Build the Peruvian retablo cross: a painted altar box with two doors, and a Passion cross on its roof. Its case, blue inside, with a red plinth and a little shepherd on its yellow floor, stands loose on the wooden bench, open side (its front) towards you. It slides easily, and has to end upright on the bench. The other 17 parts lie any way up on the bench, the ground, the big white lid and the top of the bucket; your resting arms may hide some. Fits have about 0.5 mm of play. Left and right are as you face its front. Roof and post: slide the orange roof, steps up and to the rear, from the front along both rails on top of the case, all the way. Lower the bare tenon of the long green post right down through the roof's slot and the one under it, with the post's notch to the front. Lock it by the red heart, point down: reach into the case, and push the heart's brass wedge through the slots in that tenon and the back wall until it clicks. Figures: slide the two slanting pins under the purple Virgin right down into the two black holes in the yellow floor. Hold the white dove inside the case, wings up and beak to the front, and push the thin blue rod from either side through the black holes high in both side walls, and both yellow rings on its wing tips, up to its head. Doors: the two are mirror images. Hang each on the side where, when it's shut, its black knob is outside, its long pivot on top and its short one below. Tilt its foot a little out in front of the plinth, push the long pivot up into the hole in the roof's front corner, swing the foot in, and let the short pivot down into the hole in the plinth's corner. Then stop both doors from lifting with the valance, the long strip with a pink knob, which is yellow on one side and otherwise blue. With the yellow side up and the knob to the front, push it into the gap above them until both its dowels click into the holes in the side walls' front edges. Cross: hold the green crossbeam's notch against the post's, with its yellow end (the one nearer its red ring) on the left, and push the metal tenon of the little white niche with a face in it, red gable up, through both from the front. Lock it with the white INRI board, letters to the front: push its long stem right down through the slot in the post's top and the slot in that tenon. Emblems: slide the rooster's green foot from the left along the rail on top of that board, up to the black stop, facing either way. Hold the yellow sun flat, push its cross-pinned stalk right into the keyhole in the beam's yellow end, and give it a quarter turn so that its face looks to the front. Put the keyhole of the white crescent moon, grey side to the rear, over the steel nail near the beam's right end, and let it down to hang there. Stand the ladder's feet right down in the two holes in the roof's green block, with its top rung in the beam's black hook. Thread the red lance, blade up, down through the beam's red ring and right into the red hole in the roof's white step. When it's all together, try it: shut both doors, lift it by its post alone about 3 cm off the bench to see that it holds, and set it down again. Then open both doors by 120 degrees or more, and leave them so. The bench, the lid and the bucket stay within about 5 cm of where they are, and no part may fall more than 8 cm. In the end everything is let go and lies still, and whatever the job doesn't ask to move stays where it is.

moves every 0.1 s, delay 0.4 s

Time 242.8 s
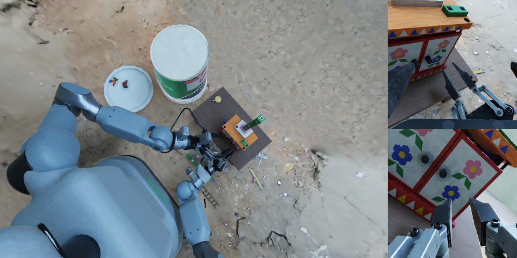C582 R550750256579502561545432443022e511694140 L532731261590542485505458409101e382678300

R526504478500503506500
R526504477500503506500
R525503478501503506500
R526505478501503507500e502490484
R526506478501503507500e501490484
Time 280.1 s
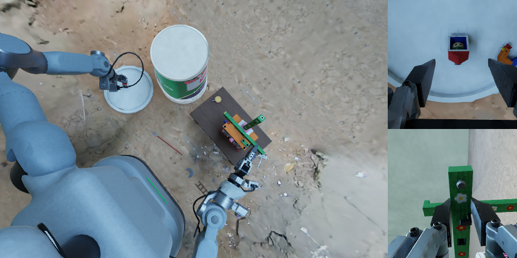C582 R557689261555504583498600496022e489685110 L392783359496599514400497499059e362630317

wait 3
L501511501500501501485
L501520501500500501485
L501521499500500500490
L497511502
L497508503
L499510502
L500511500
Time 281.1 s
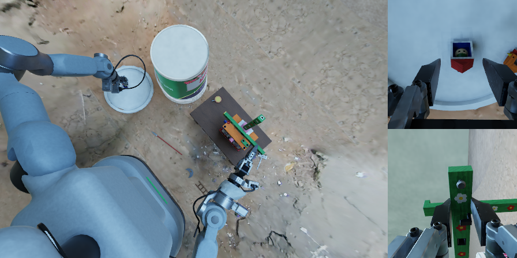C582 R557689261555504583498600496022e489685110 L394788358496599514400496500046e364634317

L499508501
L499505502
L499505501
L499507500
L499507500
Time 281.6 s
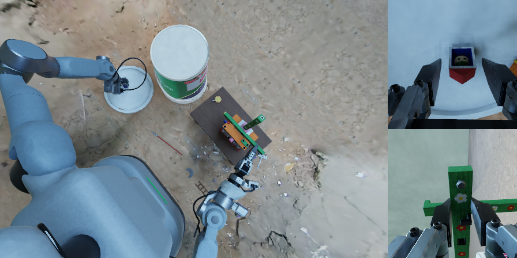C582 R557689261555504583498600496022e489684110 L393794359496599515400496500045e366639317

L499506500
L499503501
hold
hold
hold
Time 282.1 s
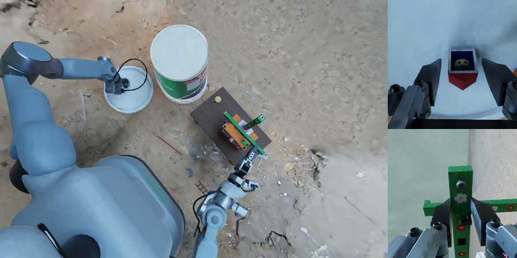C582 R557689261555504583498600496022e489684110 L393796359496599515400496500045e368641317

hold
L500499499500499500460
L500499499500499500460
L500500500500500500467
L500499500500500500471
L500499500500500500471
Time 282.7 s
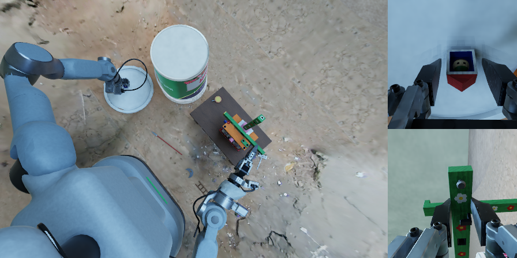C582 R557689261555504583498600496022e489684110 L393797359496599515400496500033e368642317

L500499500500500500471
hold
hold
hold
hold
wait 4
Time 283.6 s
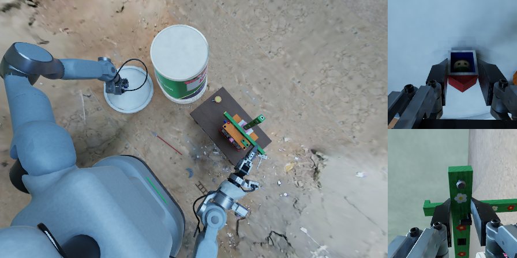C582 R557689261555504583498600496022e490685111 L393797359496599514400496500029e367640317

R505500505 L500490500
R510500509 L501480500
R513500511501500499490 L508473496501501499490
R512501511 L516471488
R507501506 L522474480500503498490
R503500502 L526476479501504498490
L525480479501504498490
L526482478501504498490
L525481478501504499490
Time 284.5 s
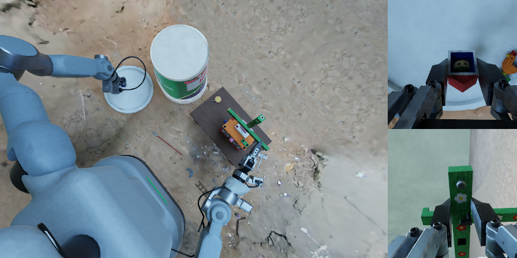C582 R561689265555503583499600496022e492687114 L395784356496599516400495501029e363631317

L527481476501504498490
L519488486501502498490
L518488485501503499490
L521483483502504499490
L528481478501504498490
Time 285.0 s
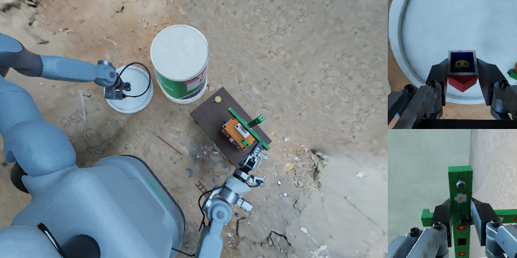C582 R562689265555503583499600496022e492687115 L406774345498598519400497508029e359624315

L518488486
L519488487501502498490
L520483485502503499490
L528480479501505498490
L520488487501503498490
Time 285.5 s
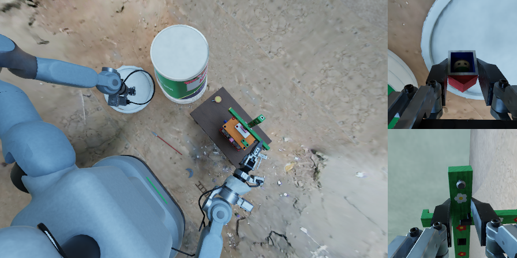C582 R562689265555503583499600497022e492687115 L415768336501598520401498513030e358621315

L519488488501502498490
L522484485502503499490
L530480481502504498490
L521488487500503498490
L522488487500503498490
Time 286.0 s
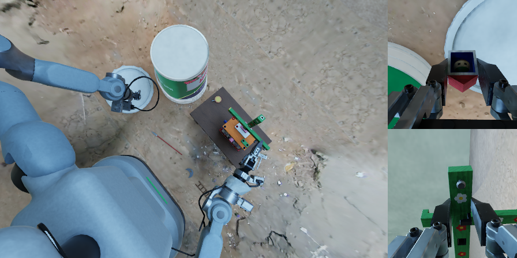C582 R562689265555503583499600497022e492687115 L422761330502597522402498518030e357620314

L524484485502504499490
L533481480502505498490
L521489486500503498490
L522488489500503498490
L525484487502503499490
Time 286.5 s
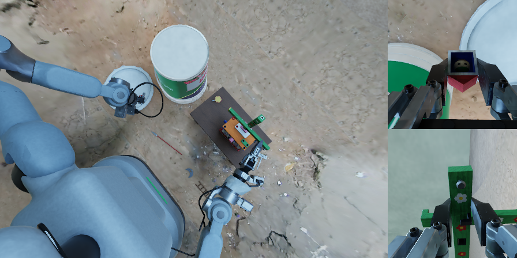C582 R562689265555503583499600497022e492687115 L431754323504597525403498523030e358621315

L534480482502505497490
L521488487500503498490e502513500
L521488490501503499490e504515500
L525486486502503499490
L533482481501505497490
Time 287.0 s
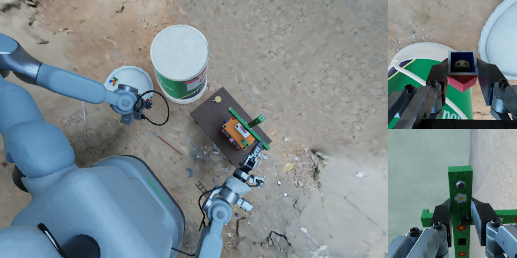C582 R562689265555503583499600497022e492687115 L444745315508596527405499530030e361626316

L522488489500503498490
L521488491501503498490
L526485488502504499490
L534481483501505498490
L523488489500503498490
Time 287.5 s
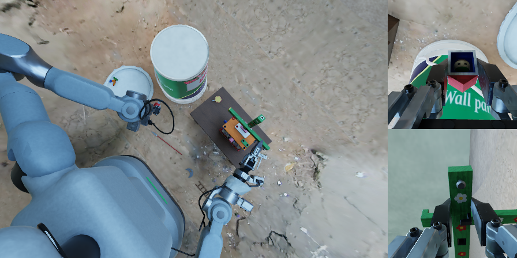C582 R562689265555503583499600497022e492687115 L454739309511595529406500535030e365633318

L521488491501502498490
L525485488502503499490
L534481483501505497490
L522488490501503498490
L521489491501503499490
